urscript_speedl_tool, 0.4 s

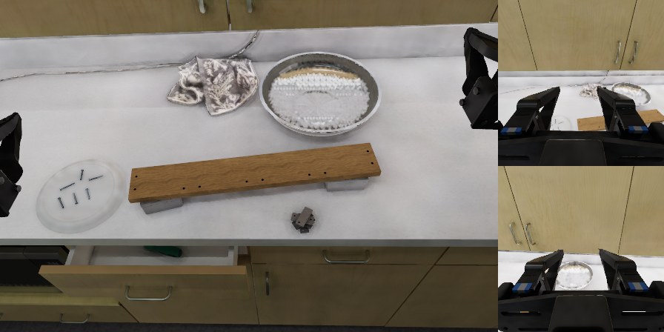R 246 231 335, -8 -7 99, 100 -1 8, 65. L -293 263 274, 5 4 100, 100 1 -5, 65. Camera 715, -4 79 61, 100 6 0

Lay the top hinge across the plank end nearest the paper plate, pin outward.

speedl(in_tool([0.000, 0.000, 0.000, 0.00, 0.00, 0.00]), a=5) # right
rq_move(0) # right
speedl(in_tool([-0.075, 0.114, 0.032, -0.33, -0.32, -0.09]), a=5) # left
rq_move(0) # left
